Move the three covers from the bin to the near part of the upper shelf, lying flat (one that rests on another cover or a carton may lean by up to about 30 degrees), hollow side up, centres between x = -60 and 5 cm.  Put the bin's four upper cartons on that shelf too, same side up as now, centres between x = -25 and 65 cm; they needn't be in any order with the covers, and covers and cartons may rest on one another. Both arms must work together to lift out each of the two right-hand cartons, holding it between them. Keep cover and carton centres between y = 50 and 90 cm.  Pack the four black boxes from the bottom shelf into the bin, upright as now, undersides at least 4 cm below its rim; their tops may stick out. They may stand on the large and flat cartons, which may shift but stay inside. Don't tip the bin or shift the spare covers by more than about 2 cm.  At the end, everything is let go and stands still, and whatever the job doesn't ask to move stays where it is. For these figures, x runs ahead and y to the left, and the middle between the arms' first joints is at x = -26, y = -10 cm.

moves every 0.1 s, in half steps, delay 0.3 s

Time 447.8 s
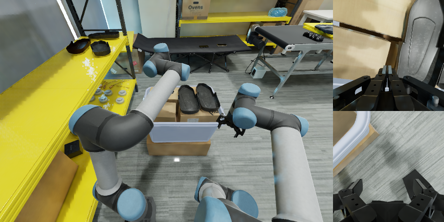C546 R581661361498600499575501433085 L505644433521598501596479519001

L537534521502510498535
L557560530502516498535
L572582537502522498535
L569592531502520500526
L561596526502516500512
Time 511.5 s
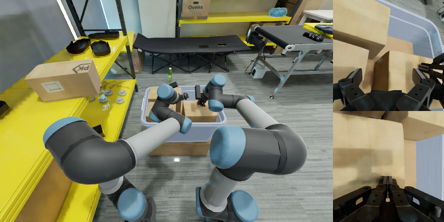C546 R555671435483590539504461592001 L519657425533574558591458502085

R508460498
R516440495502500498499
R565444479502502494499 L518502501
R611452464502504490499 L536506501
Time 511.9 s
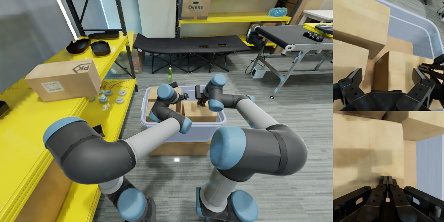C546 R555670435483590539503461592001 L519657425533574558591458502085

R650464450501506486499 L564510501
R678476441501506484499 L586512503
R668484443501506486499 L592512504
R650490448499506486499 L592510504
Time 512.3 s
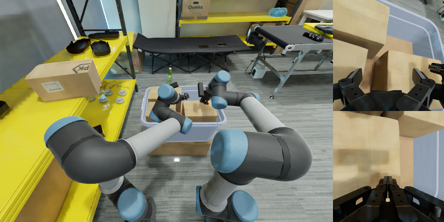C546 R559665434485590540503460592001 L519657425533574558591458502085

R605494462500504490499 L568506503
R567496473500504494499 L546504502
R537498485 L526500503
R518500489 L514500501
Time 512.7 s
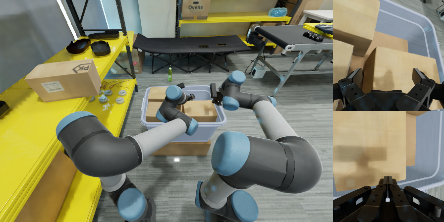C546 R581662427492591541503459591001 L530659425533574558591458502085

R510500494 L508498502
R504500496 L506498502
R502500496 L504498502
hold
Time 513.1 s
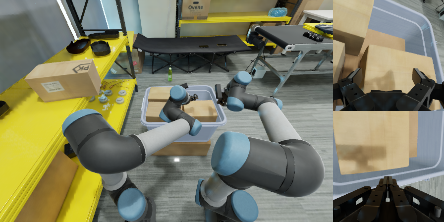C546 R587661425494591541503459591001 L534660425533574558591458502085

hold
hold
hold
hold
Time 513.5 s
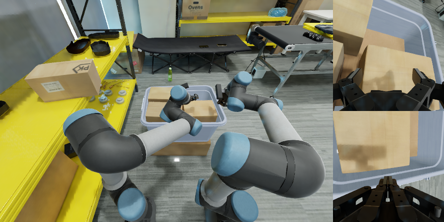C546 R587661424494591541503459591001 L535660425533574558591458502085

R502510506 L498510504500502500500
R504520510 L498520510
R507530514 L499530514
R507538518 L497538518
R507542514 L497542514
R504544510 L496546510
R502544506 L496544504
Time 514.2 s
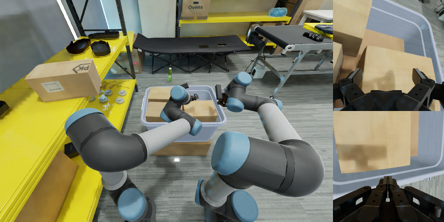C546 R588662425494591541503459591001 L535660426533574558591458502085

R502544504 L496544502
R502542504 L498540500
R502542504 L498538500
R502540502 L500534498
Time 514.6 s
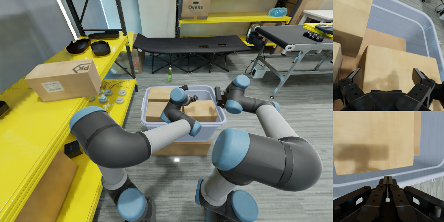C546 R588668426494591541503459591001 L535665428534574558591458501085

R500540502 L500534498
R498530502 L500532498
R494522502 L500532498
R488514502 L506526498
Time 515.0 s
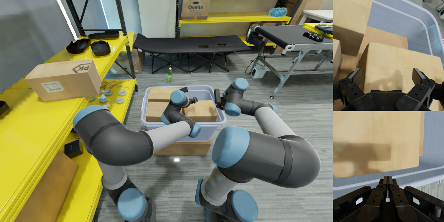C546 R588672426494591541504459591001 L535669428534574559591458501085

R482508503 L510520498
R480506503 L514512495498502500500
R480506503 L514508495
R482506501 L516504493498504498500
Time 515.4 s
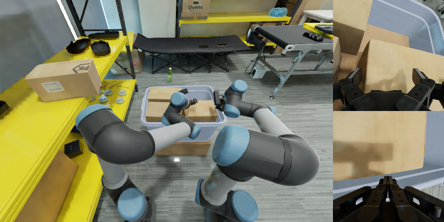C546 R588675426494591541503459591001 L536672429534574558591458501085

R482506501500498504499 L516500493
R484506501 L514500493
R484506501 L512500494
R484504501 L512500494
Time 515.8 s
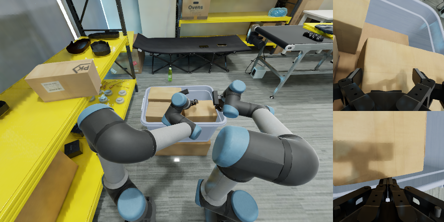C546 R586675426495591541504459591001 L537673428534574558591458501085

R484504501 L512500494
R484504501 L512500494
R484504501 L512500494
R484504501 L512500494
R484504501 L512500494
R484504501 L512500494
R484504501 L512500494
R484504501 L512500494
R484504501 L512500494
R484504501 L512500494
R484490501 L512486494
R484474501498496506499 L512470494
R484446501498494510499 L512442494
R484420503498494512499 L512414494
R486386503501492516499 L512380494
R486358505501490520499 L512352494
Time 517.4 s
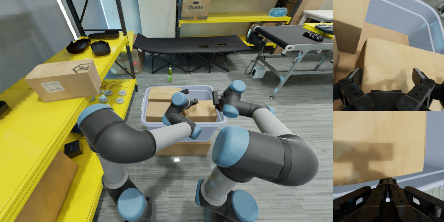C546 R586674426494591540504460591001 L537672428534574558591458501085

R486338505501490522499 L512334494
R484326503501488524499 L512322494
R484334503503488522499 L512330492
R484346501503490520499 L510340492
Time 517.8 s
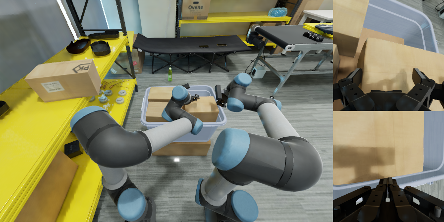C546 R586665426490591540504461592001 L537663428533575557591458501085

R482370501503490518499 L510366492
R482392501503492514499 L510388492
R482424503502494512499 L512422492
R482450503502496508499 L512448492
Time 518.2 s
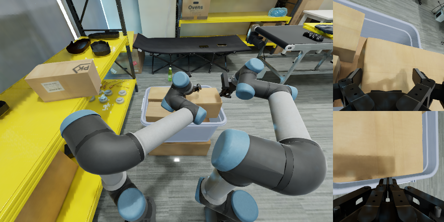C546 R587644427480590539504461592001 L537642429533575557591458501085

R482470503502496506499 L512468492
R482484503502496506499 L512480492
R482490503 L512486492
R482492503 L512488492
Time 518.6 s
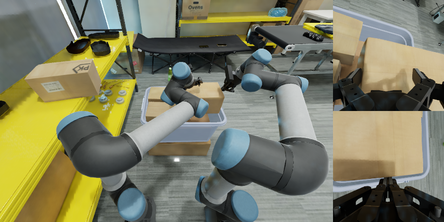C546 R587634426477589539504461592001 L537632429534575558591458501085

R482494503 L512490492
R482494503 L512490494
R482494503 L512490494
R482494503 L512490494
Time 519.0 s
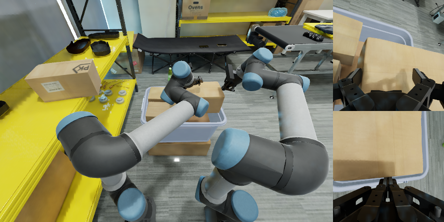C546 R587633426476589539504461592001 L537631428534575558591458501085

R482494503 L512492492
R482494503 L512492492
R482494503 L512492492
R482494503 L512492492
R482494503 L512494492
R482494503 L512494492
R472488497 L499488486
R460482492500496506499 L485480481
R435470483500494508499 L463470467
R415460473500492508499 L440462458500500498500
R388446460500490510499 L414450443
R368436451502488512499 L393442432500498498500
R352428442503486514499 L375434425
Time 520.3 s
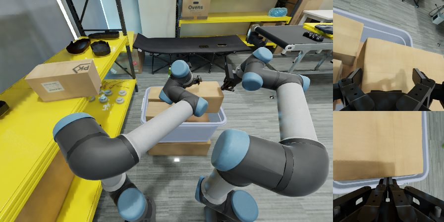C546 R584632425475589539504461592001 L535628427534574558591458501085

R341422436503486516499 L365430419498496498500
R335418432501484516499 L357426416
R331416431501484516499 L355426414498496496500
R329416431501484516499 L353426414
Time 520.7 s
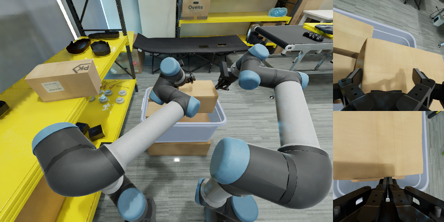C546 R572626420470588537502461592001 L522622421533574559591458502085

R329414429501484516499 L353426414500496496500
R329414429501484516499 L353426414
R331414427501484516499 L353426414500496498500
R331414427501484516499 L353426414500496498500
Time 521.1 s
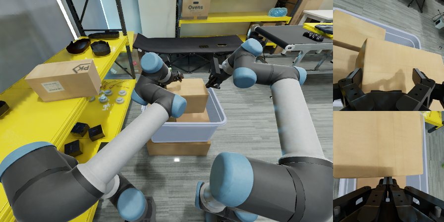C546 R554617412464586536499461592001 L504612412532574559590457505085

R331416427499486516499 L353424414500496498500
R331416427499486516499 L353422414500494496500
R331416425499486518499 L353422414500494496500
R331416425499484518499 L353420414500494494500
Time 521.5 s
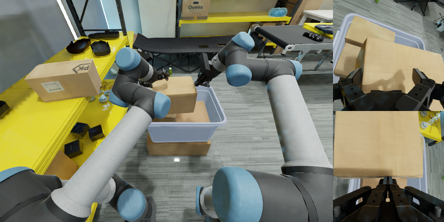C546 R535608404457584533496462592001 L485604402531574560590457507085

R331416425499484518499 L353420414500494494500
R331416425499484518499 L353420414500494494500
R331416425499484518499 L355418414500494494500
R333418426499484518499 L355418414500494494500
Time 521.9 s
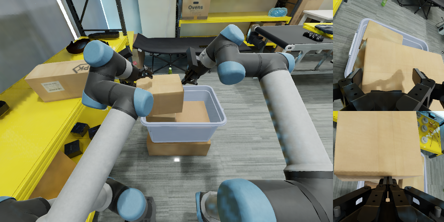C546 R516598396451582530493462592001 L466594392529574561589456510085

R333420426499484516499 L355418416502494494500
R331424429499484516499 L353422418502494496500
R329428433497484516499 L351428422502494496500
R327436437497486516499 L347434428502494496500
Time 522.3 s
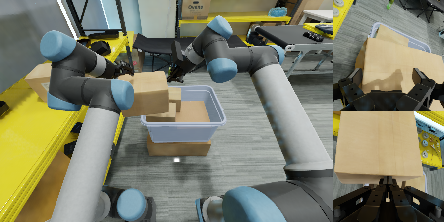C546 R497589388444579527491462592001 L447585383528573562588455513085

R325442439497486516499 L343440434502494494500
R322450445497486516499 L342448440502494494500
R320456447497488516499 L338454444502494494500
R316466453497488516499 L334462452502494494500
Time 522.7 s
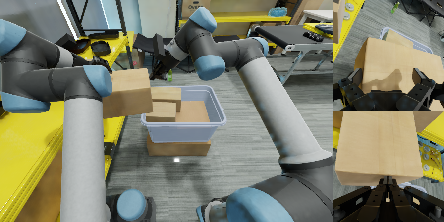C546 R478581380439576523488462592001 L428576374527573563587454516085

R314472457497488516499 L332468457504494494500
R312482461497490516499 L328476463504496494500
R309488465497490516499 L325482469504496494500
R307496470497490514499 L323490473504496494500
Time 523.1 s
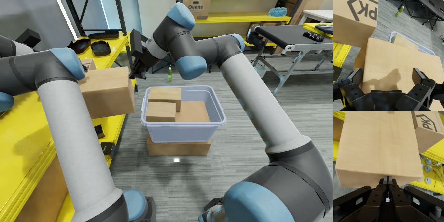C546 R458576375433572519486463592001 L408571367526572564586453519085

R305502472499492514499 L321496479502496494500
R303506474497492514499 L319498481502496494500
R303508476497492516499 L319500483502496494500
R305510476497492516499 L321502483502496494500
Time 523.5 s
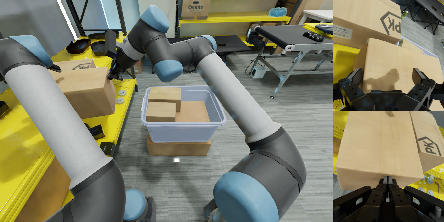C546 R436574371429568516485463592001 L386569364526572565585451520085

R309510475497492514499 L327502485502496494500
R329514477499492514499 L347506486504496494500
R349518478498492512499 L365510487504496496500
R381526481498494508499 L400518490
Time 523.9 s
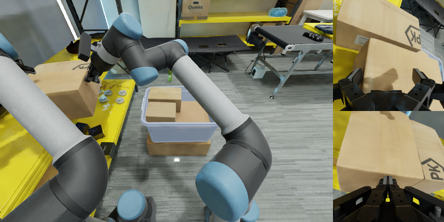C546 R414575369425564513485463592001 L364570362526571566583450522085

R407532484498494506499 L426524493
R433538487 L452532496
R453542488 L470536497
R468546489 L484540499
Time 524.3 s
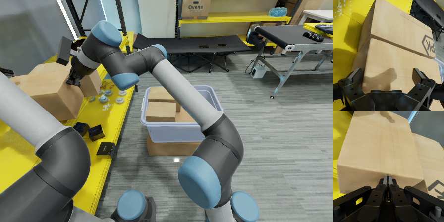C546 R397577368422561511485463592001 L346571360525570567582448523085

R478550489 L494542500
R484540491 L500532500
R488526490 L506520500
R490514490 L508508500
